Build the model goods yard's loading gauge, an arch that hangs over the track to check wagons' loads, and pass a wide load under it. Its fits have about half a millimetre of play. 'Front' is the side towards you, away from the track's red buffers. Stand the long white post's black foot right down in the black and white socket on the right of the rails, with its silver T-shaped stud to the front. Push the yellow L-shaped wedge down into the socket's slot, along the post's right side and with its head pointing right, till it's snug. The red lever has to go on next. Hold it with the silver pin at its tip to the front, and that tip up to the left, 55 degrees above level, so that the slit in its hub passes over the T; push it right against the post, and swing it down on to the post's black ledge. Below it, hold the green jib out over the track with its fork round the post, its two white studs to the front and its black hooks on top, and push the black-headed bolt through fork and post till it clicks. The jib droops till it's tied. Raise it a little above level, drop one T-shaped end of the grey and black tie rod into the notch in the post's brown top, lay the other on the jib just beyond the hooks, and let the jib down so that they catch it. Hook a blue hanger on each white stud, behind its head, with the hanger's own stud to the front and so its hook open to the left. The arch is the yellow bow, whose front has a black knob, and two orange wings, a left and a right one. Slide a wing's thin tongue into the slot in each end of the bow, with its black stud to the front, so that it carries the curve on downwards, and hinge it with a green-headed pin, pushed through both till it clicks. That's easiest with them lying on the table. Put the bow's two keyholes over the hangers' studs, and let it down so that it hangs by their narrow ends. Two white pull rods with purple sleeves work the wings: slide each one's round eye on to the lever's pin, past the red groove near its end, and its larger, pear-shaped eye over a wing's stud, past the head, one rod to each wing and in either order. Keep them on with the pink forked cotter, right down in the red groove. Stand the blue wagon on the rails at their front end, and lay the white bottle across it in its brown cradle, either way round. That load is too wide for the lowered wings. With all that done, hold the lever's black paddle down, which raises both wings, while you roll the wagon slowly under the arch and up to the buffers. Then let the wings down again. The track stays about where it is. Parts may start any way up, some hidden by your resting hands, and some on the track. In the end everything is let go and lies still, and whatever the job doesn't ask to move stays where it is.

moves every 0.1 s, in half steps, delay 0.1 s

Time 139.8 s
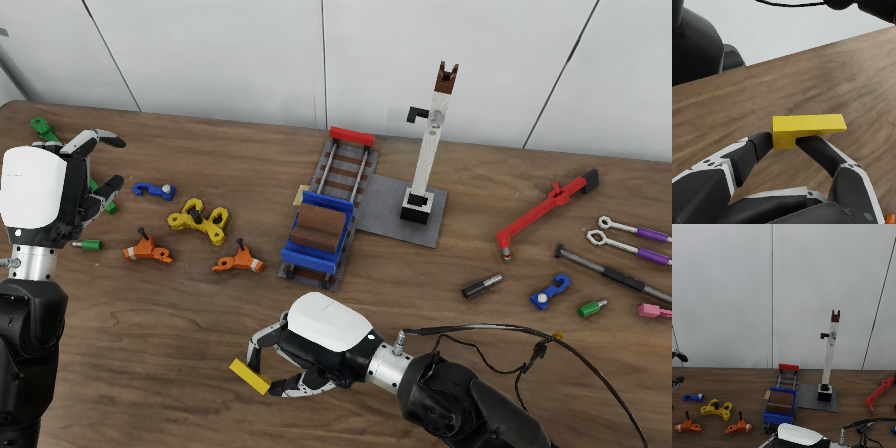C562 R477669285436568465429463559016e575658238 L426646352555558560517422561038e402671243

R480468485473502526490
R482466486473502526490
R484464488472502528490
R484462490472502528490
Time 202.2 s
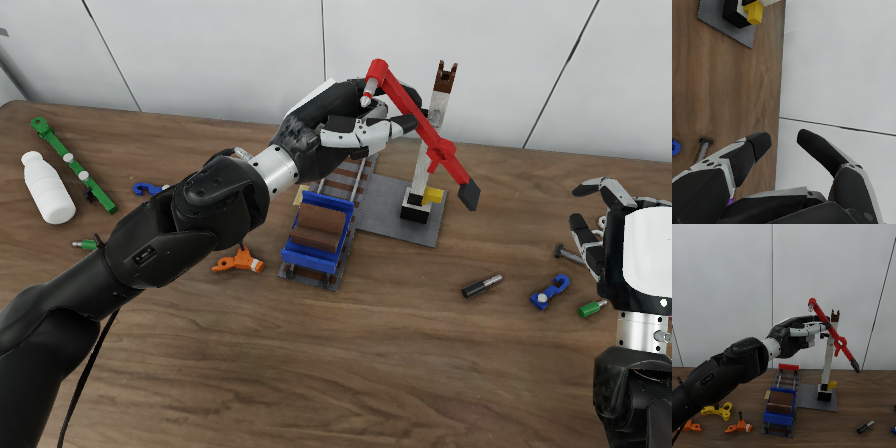C562 R578642330486559579500420560020e594651218 L523610340587458474529499596011e422635289

Re467538493 L488506518499490508493
L490498512501494504493
R502504500 L495498511e488468512
L500498514498498500493e488460514
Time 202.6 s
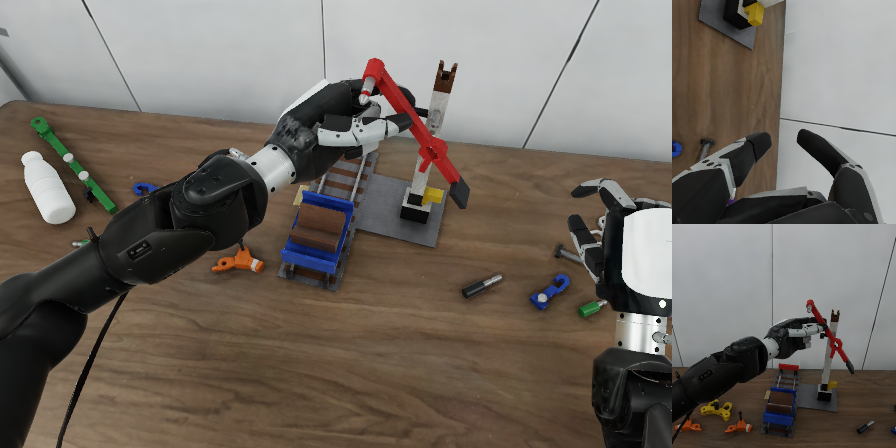C562 R577642329485559579500420560020e591654217 L522612342589461478525502597011e420631291

Re465532499 L499500520
Re459536498 L497500521
L496498515
R504502499 L497498507e491472509
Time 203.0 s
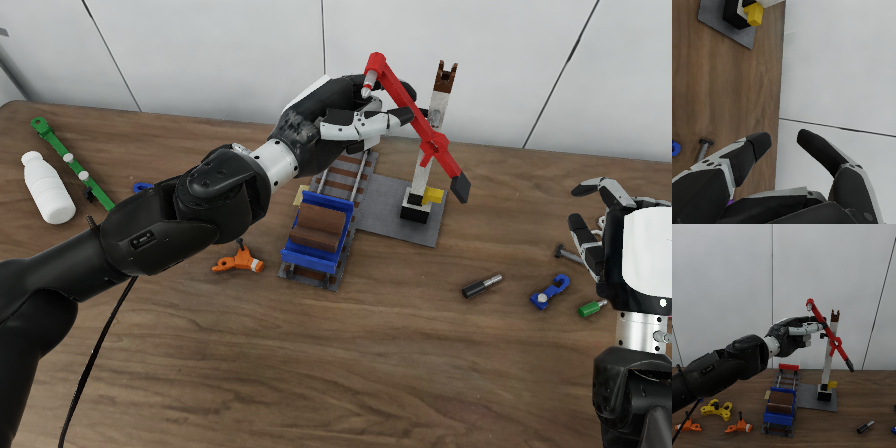C562 R577642330485559579500420560020e587657217 L522612345590462479523503597011e419627293

L498498502e491472507
L497498505
L495496505
L495496505
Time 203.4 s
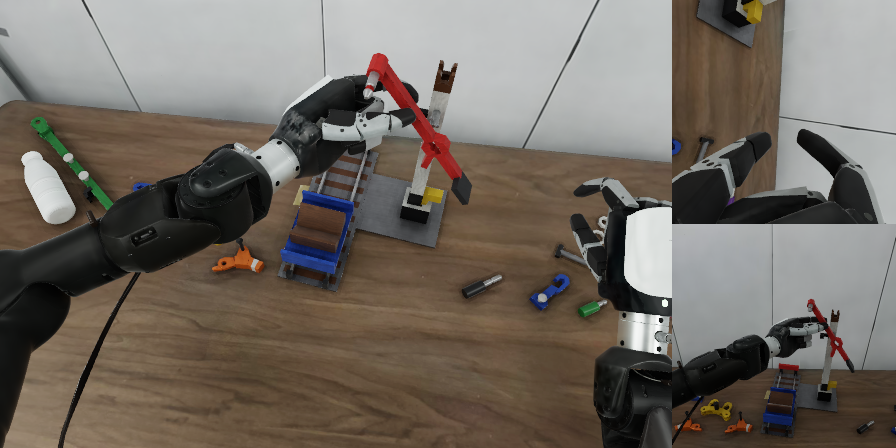C562 R578642330486559579500420560020e587658217 L522612345590462479524502597011e419624293

L497500505
hold
hold
hold
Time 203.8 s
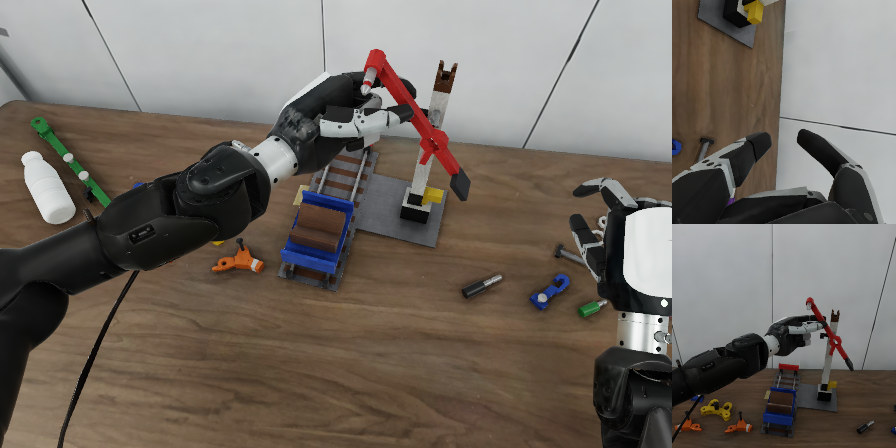C562 R578642330486559579500420560020e586658217 L522612345590462479524503597011e418623294

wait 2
L499500506500498502493
L500500512
L499500510
L499500510e497472508
L501500510502500502493e497466508
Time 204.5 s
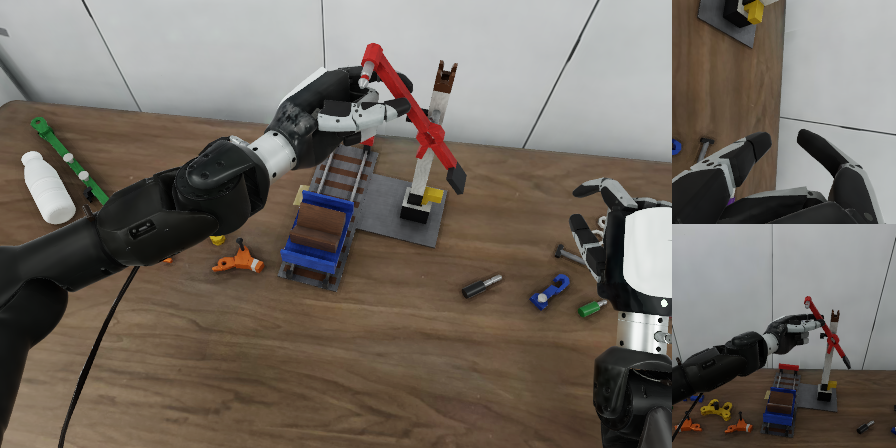C562 R578642330486559579500420560020e586658217 L521612347590461481522504597011e419622294

L501500508505498503493
L501498504
hold
hold
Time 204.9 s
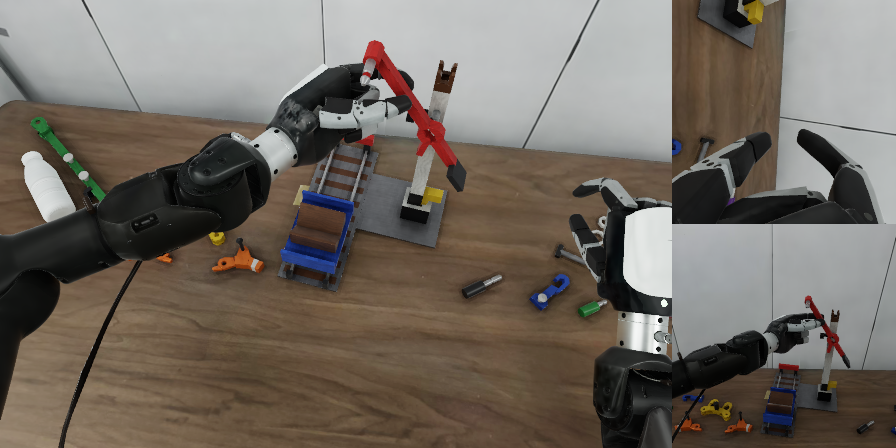C562 R578642330486559579500420560021e586658217 L522612348591463481522502598011e418619295

hold
L502500502
L501500504
L503500506
L507500505
L507498505e505480505
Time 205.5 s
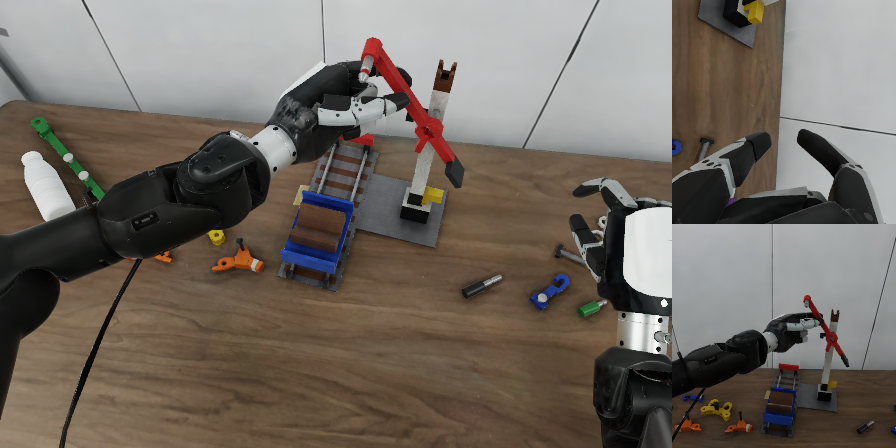C562 R578642330486559579500420560021e586658217 L521612350591463482521502598011e419618295

L507498503e503478506
L507498503
L501498508502502500493
L501500510
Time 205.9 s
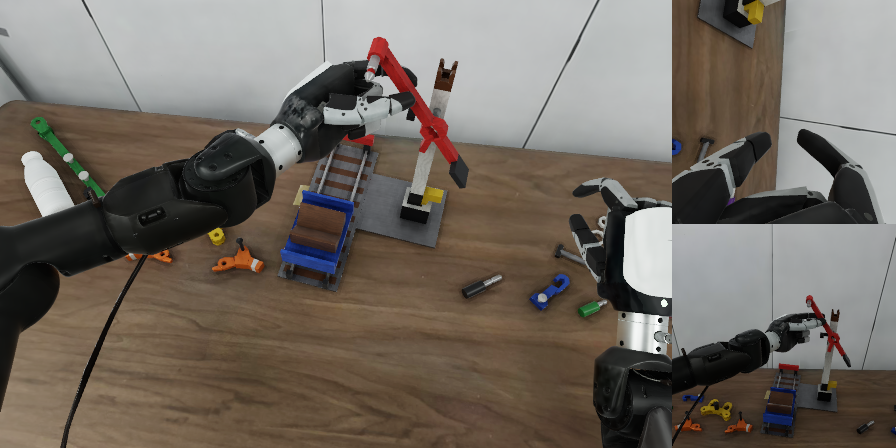C562 R578642330486559579500420560021e586658217 L522612350591463480522502598011e420616296

L503502510
L503500510
L503500510
L505502507
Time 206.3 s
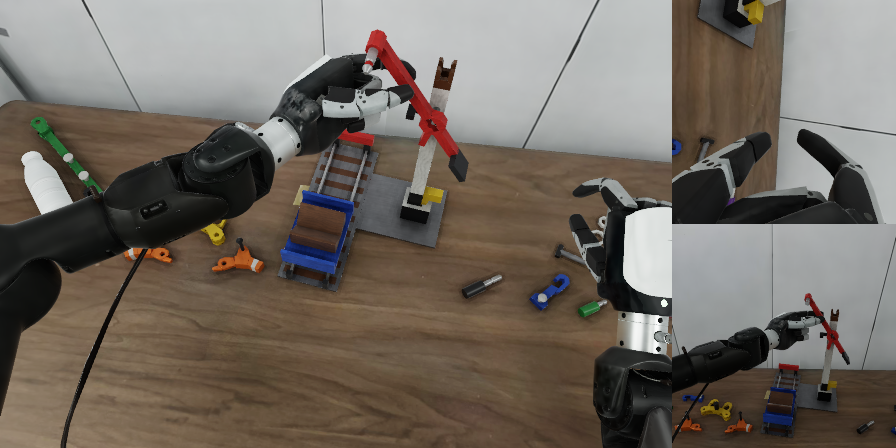C562 R578642330486559579500420560021e586658217 L522612352591462480522502598011e420615296

L505502507
L505502509e507486503
L505502509e507486503
L505500507
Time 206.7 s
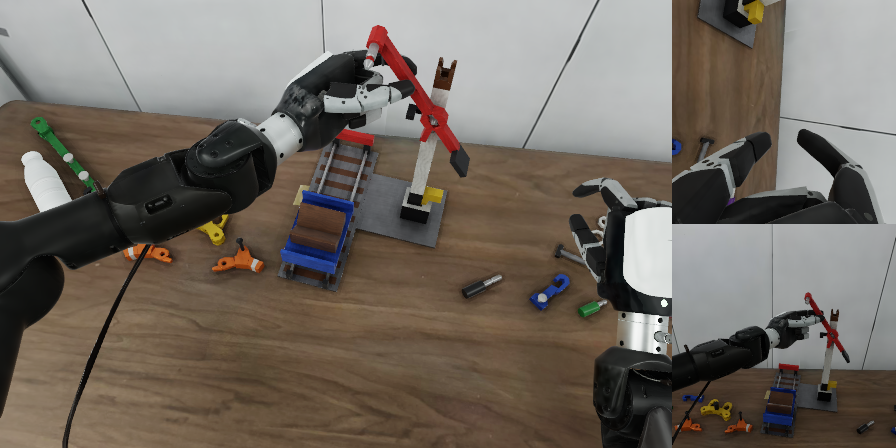C562 R578642330486559579500420560021e586658217 L523612354591462480522502598011e421614296

L505500507
L505500503
hold
hold
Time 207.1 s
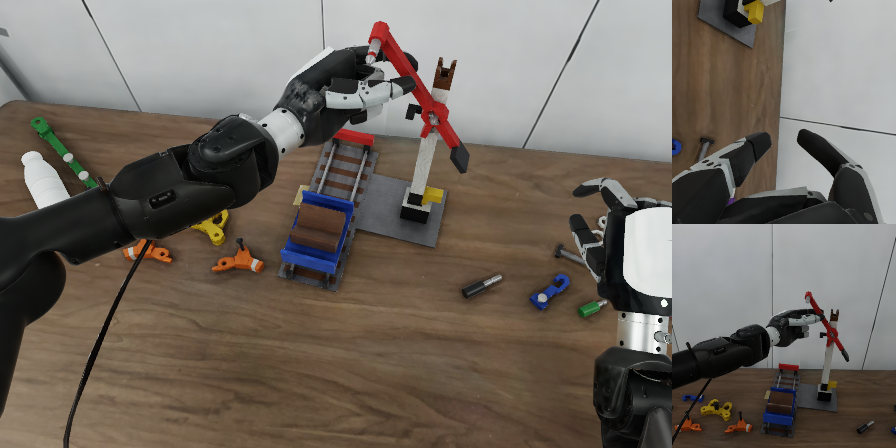C562 R578642330486559579500420560021e586658217 L523612355591463480522502598011e422614297

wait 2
L498504502497500492493
L493508505493498483493
L493508505493498483493
L491510505491498481493
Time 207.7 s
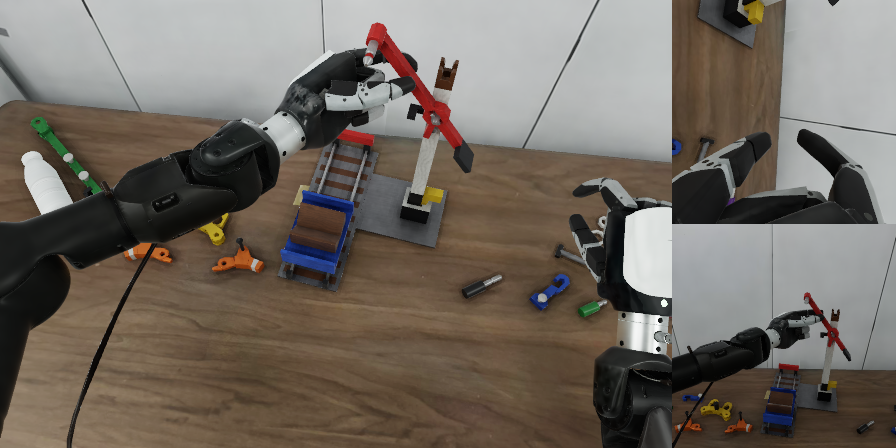C562 R578642330486559579500420560021e586658217 L523613355588456482522503598011e423617296

L489514506491498477493
L488510504493498479493
L488512504493498479493
L489516506493500477493
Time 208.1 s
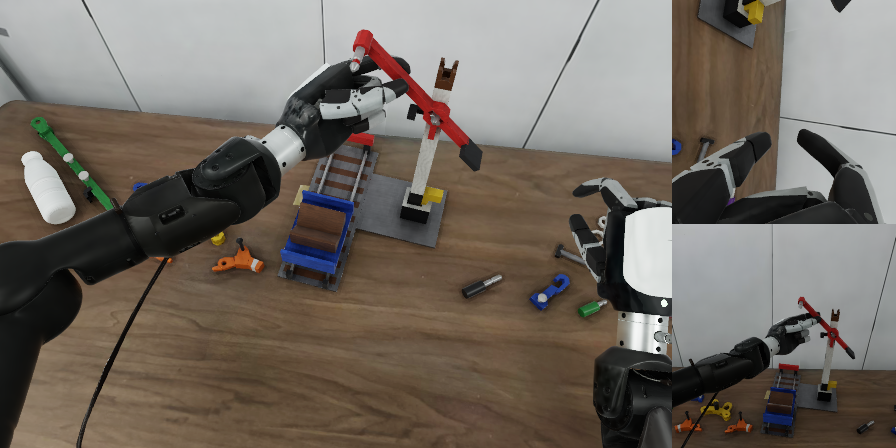C562 R578642330486559579500420560021e586658217 L521614356582445484522504598011e423622295

L490512503493500479493
L490514503493498479493
L490516503493498477493e517554479
L492514503493498477493e519552477
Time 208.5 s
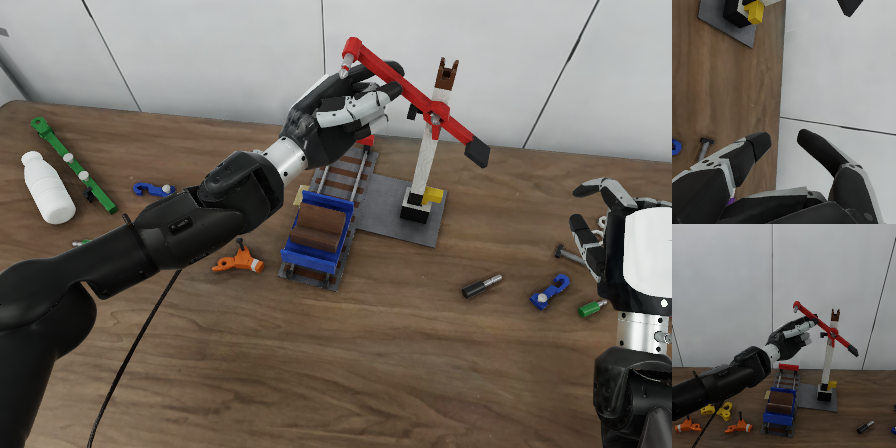C562 R578642330486559579500420560021e586658217 L520615356573433486523505597011e425629292

L490516503493498477493
L490518503493498477493
L492516503493498479493
L494516503493498479493e529546474
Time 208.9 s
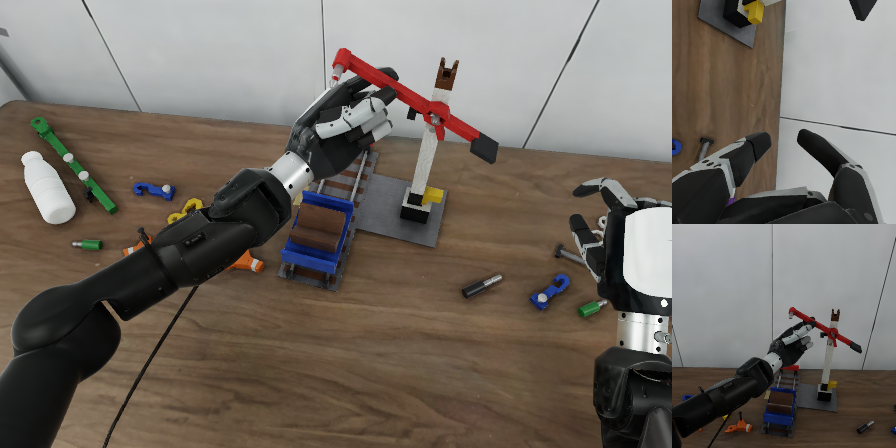C562 R578642330486559579500420560021e586658217 L518617357561421490523506597011e430638288

L492518503493498477493e534548471
L492516503491498477493
L494518503491498479493
L494520503491498477493
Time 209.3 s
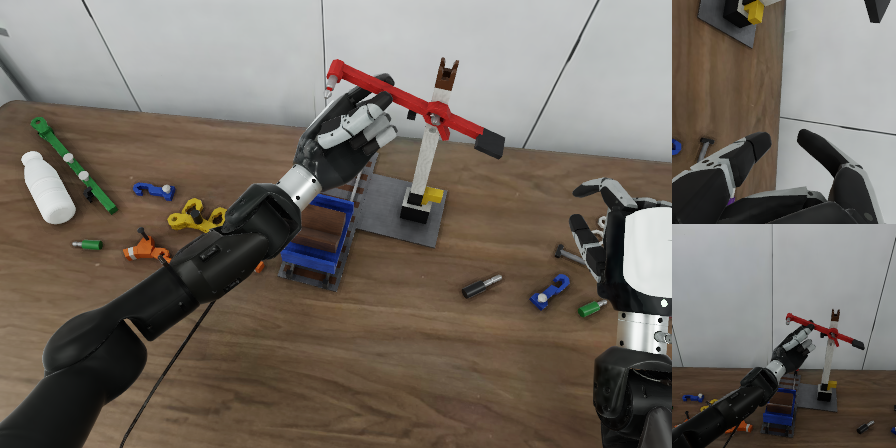C562 R578642330486559579500420560021e586658217 L518619357550414494524507597011e434644284

L494516501493498479493e537532474
L496516501493498479493e542532472
L494520503490498475493
L498518502493498479493
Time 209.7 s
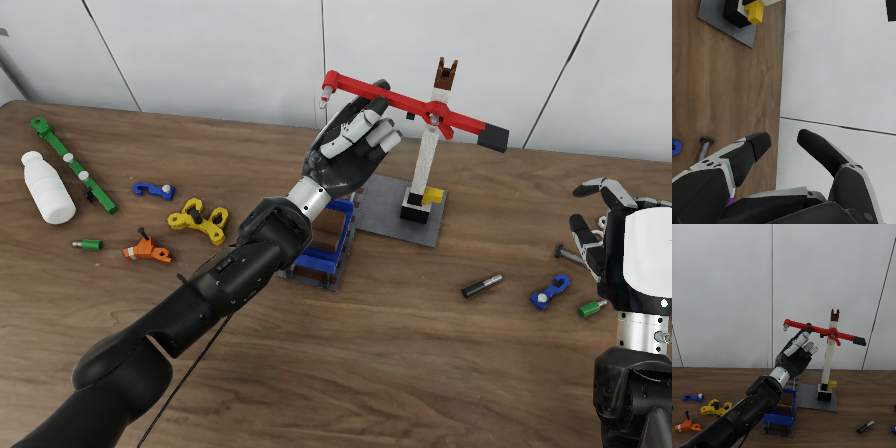C562 R578642330486559579500420560021e586658217 L517621357537407498524507597011e441649280

L500518500493498479493
L498520500491500477493
L500514500494500485493
L502508500497498494493e520508487
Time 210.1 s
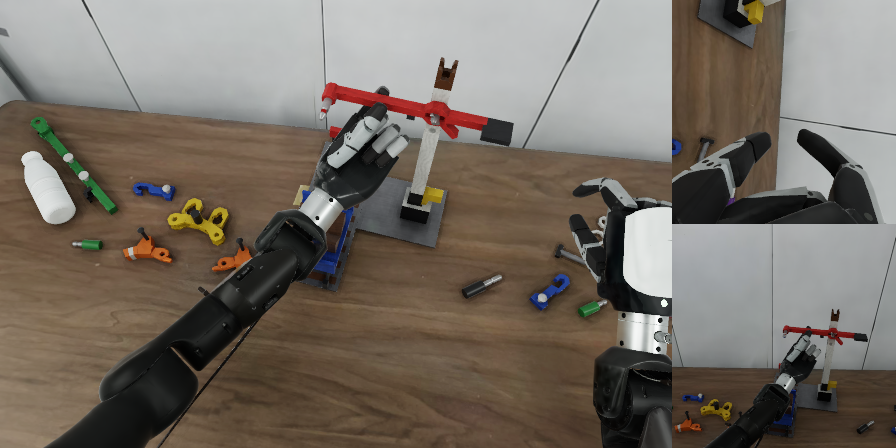C562 R578642330486559579500420560021e586658217 L516623357522402502526508596011e448651277

L500506500e513506490
L498504502
hold
hold
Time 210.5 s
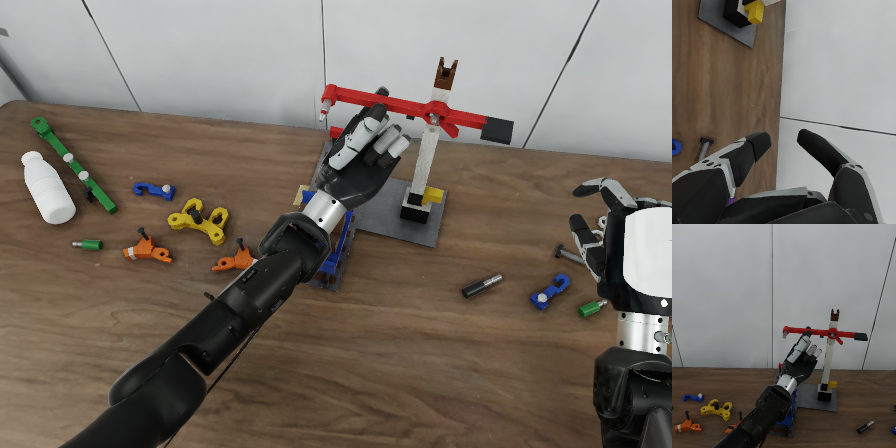C562 R578642330486559579500420560021e586658217 L516623357521402502525507597011e450651276

hold
R492490489497500490500 L500500500500500500527
R485478478493502483500 L502500498500500500527
R477460465492502475511e506498487 L502498498500502500517
R470452460490502471511e505498491 L504500497500502502505
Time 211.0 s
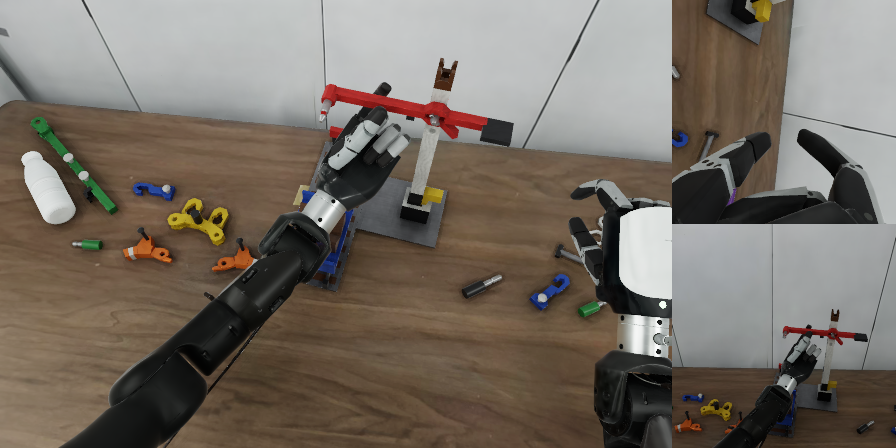C562 R576640327492564577493423564023e588657216 L516623357520402503525508597027e450651276

R468458460490502471506 L497498496
R467468464489502469500 L491496495
R466490473489502469500e499500506 L477494495e486516490
R463504479489500469500e481514511 L467496497e478520487
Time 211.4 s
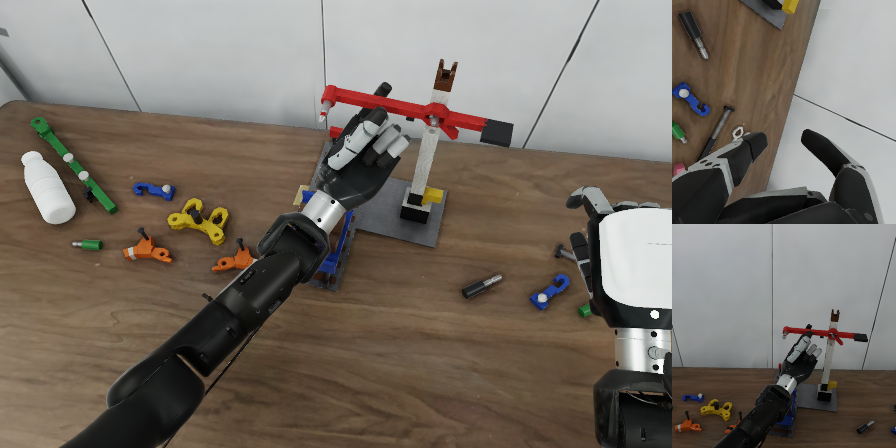C562 R571634320514570570478434571028e590656216 L516623356522403501526507596027e448653275

R462520485486500470500 L456498500
R464526489486500470500 L457498498
R462526489487498469500e470522514 L464510473503504508500
R462528489487500467500e458532514 L470520450502512514500
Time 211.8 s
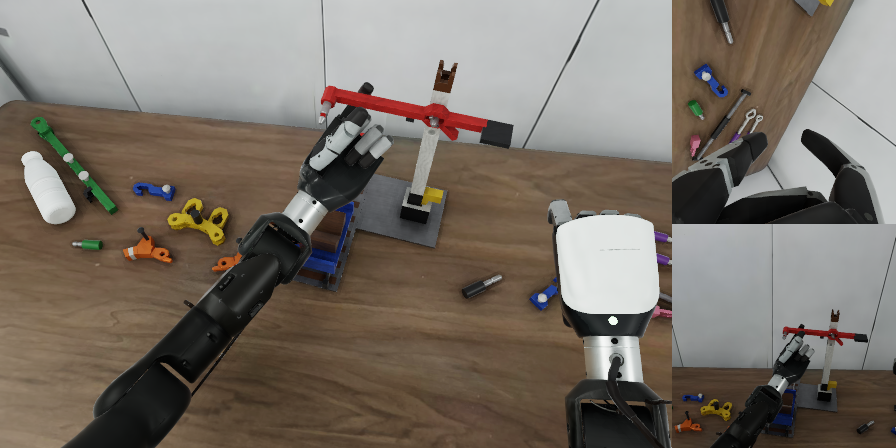C562 R566638317530572563467446578028e588657217 L510622356521402502526508596027e443656273

R464526491488500475500 L470530436501516520500
R469522492489500479500 L471540425501518522500
R473518494491500479500e471518512 L477546425501518524500
R473518494491498479500e469518511 L483554422500520526500
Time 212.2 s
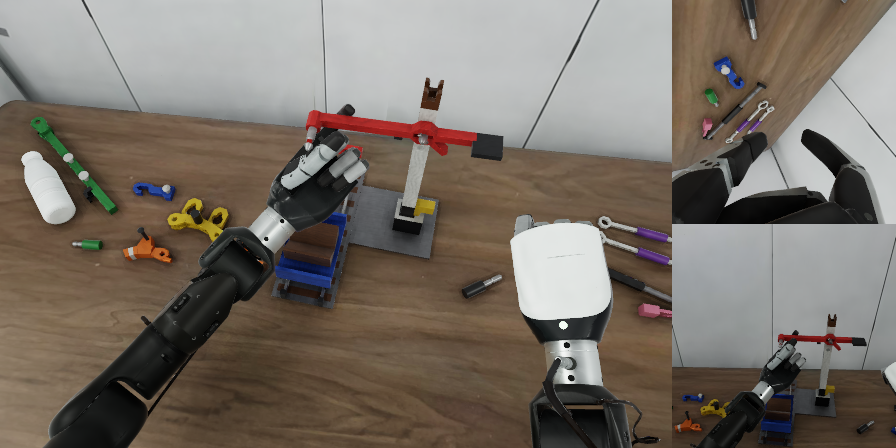C562 R561644316547569555459462583028e581662220 L502622344531405496534507594030e427661269

R473522494491500481500 L485560421498522529500
R477524495493502479500 L486568417496524529500
R477516497494498489500 L494566444493516523500
R478526501492498489500 L494574444492516525500
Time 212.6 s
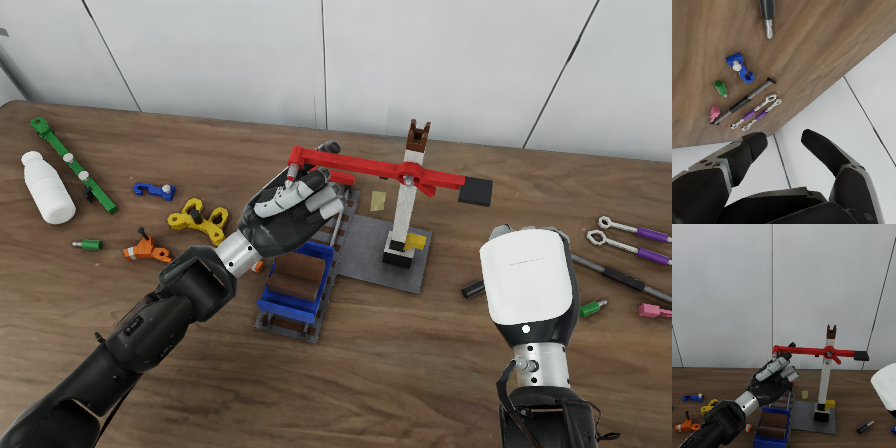C562 R558647315556565551456471585028e577664221 L499626333540409491542509590031e415662265

R484534504493500483500 L486554433497518523500
R477548505491500479500 L476532429503518520500
R480534503492498487500 L480518456502510514500e439476499
R484516500495498497500 L481518454502512514500e438468503
